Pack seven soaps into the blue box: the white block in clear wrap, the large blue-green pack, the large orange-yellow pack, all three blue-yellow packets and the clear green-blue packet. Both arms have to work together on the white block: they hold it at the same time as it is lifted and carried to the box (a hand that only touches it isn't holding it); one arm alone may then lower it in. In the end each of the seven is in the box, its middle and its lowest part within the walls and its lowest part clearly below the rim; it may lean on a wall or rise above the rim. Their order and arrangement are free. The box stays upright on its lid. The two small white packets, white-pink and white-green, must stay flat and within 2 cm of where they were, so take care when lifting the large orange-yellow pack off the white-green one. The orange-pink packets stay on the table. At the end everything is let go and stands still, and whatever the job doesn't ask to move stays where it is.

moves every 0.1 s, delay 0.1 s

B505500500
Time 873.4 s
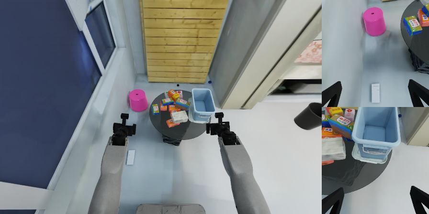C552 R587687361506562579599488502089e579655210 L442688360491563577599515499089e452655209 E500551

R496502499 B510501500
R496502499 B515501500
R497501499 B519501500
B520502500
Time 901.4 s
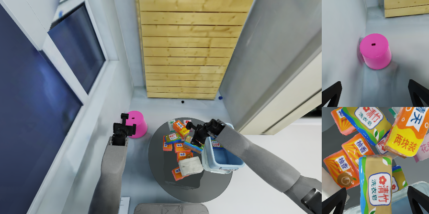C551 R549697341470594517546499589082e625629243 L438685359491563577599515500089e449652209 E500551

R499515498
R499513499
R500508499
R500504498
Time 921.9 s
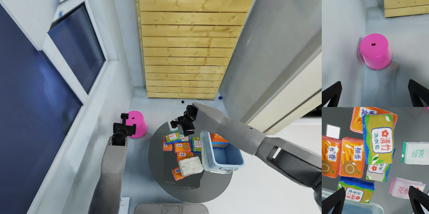C551 R530697354485599496475500597085e609619276 L438685359491563577599515500089e449652209 E500551

R483532499
R494531500
R500526498
R499520497
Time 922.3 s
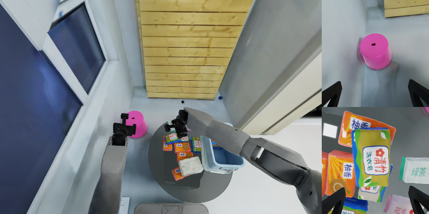C551 R524708355486599497473499596085e599622277 L438685359491563577599515500089e449652209 E500551

R497514498
R495511499
R497507500
R499504499
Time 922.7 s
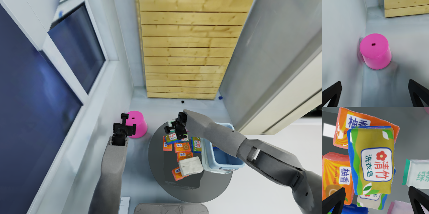C551 R523713355486599497473499596085e597624277 L438685359491563577599515500089e449652209 E500551

R500502499
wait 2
R501507496500498500500
R501511493500497500500
R501519493
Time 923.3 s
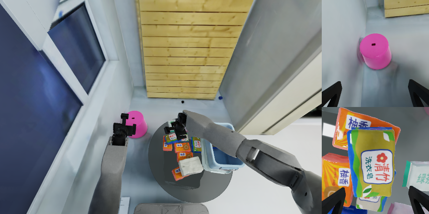C551 R523714354485599497472498596085e596624277 L438685359491563577599515500089e449652209 E500551

R499524495
R497521497
R495516497
R496509499500499500460
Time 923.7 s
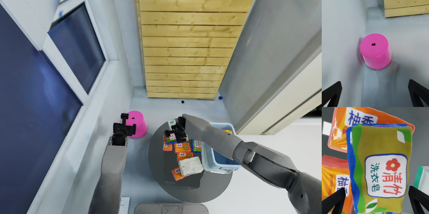C551 R523722352486599497471499596085e593626275 L438685359491563577599515500089e449652209 E500551

R498505500500499500460
R500502501500500500471
R500501500500500500480
R500501500500500500481
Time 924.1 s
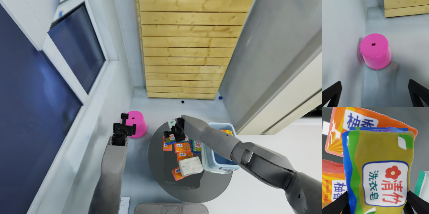C551 R522723352486599497470499595063e592627275 L438685359491563577599515500089e449652209 E500551

R500501500500500500481
R500494500
R500487500
R499477500
R501471500
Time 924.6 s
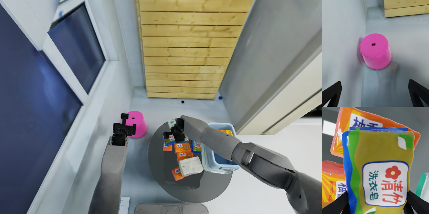C551 R521722350487599496469499595063e593627275 L438685359491563577599515500089e449652209 E500551

R504466504
R507466505501501501490
R520466497500503500490
R534465489500505500490
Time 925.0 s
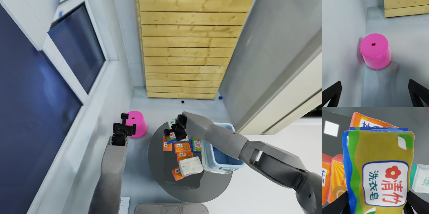C551 R523710350486599496470499595063e601624275 L438685359491563577599515500089e449652209 E500551

R544463484500506500490
R536476490500504500490
R535475487500504499490
R520481491
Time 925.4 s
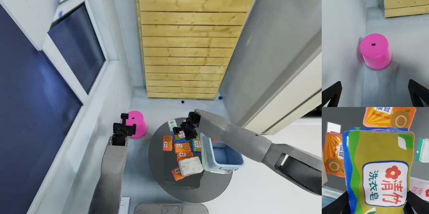C551 R537698345487599497476500597063e617619270 L438685359491563577599515500089e449652209 E500551

R524471486500503501490
R523481494500503500490
R532471488500504501490
R546469483500506500490
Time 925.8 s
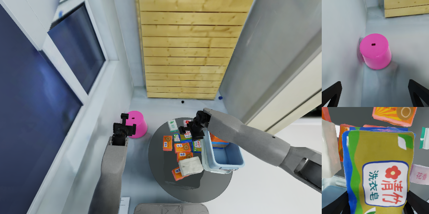C551 R545690341486599497480500598063e627614265 L438685359491563577599515500089e449652209 E500551

R554462476500506500490
R568471474500508499490e552474458
R572479471500509499490e550472452
R572489467500510499490e547470449
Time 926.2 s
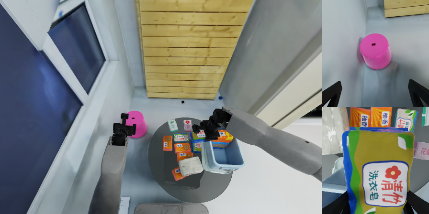C551 R563677335485599500488498599063e642607255 L438685359491563577599515500089e449652209 E500551

R573497463499509499490e545466449
R570501464498508499490e539466452
R566500469499508499490e534464457
R551504477500506499490e524472468
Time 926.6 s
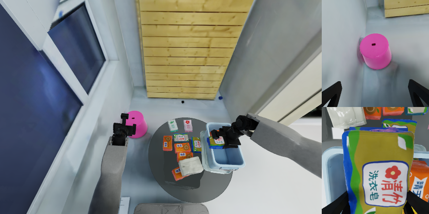C551 R586677323485599500499500600063e656597240 L438685359491563577599515500089e449652209 E500551

R536509483500504499490
R515513491
R503513496
R500506501
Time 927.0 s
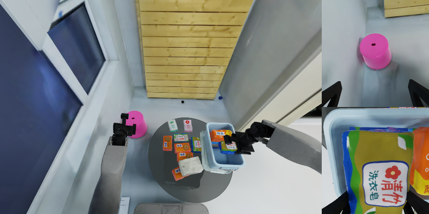C551 R599680318487599500504500600063e662590232 L438685359491563577599515500089e449652209 E500551

R498501502
R498499501
R499499501
R499499502
R499499501
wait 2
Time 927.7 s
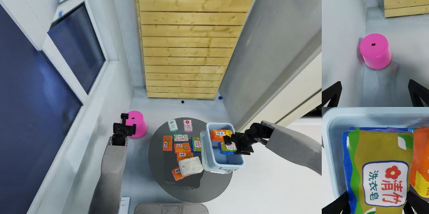C551 R599681318486599500504500600063e661591231 L438685359491563577599515500089e449652209 E500551

hold
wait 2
R500508501
R500516501
R500533500
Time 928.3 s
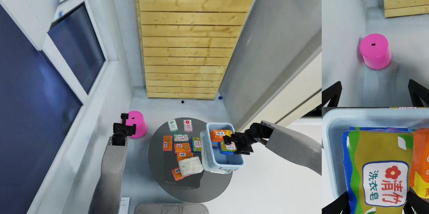C551 R598682318486599501503499600063e661592232 L438685359491563577599515500089e449652209 E500551

R500546499
R499553497
R497554495
R498553497
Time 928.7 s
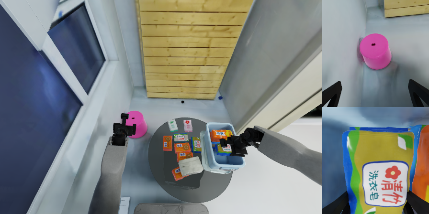C551 R599698319486599502504499600063e656599233 L438685359491563577599515500089e449652209 E500551

R498552499
R499549500
R498546500
R498537498
